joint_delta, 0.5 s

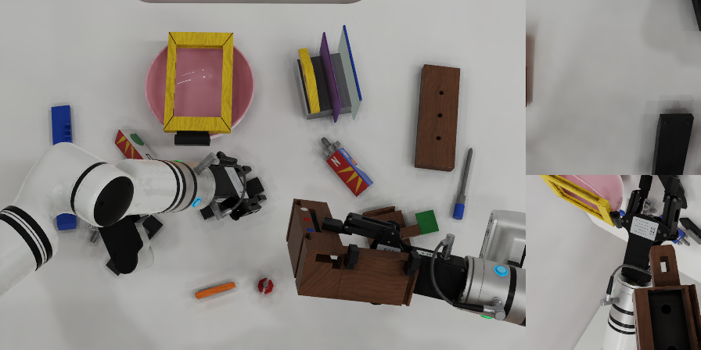R joints 22 89 -156 -47 8 -74 176, 286 -67 212, 23 97 -6, -80 15 -59, 52. L joints -49 -108 136 48 -76 -37 214, 404 26 34, 22 -45 -87, 89 45 0, 38. Camera 165 5 950, 27 0 -96, 0 -100 0

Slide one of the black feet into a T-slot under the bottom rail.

R500500500500500500500459 L486463484427470513559499
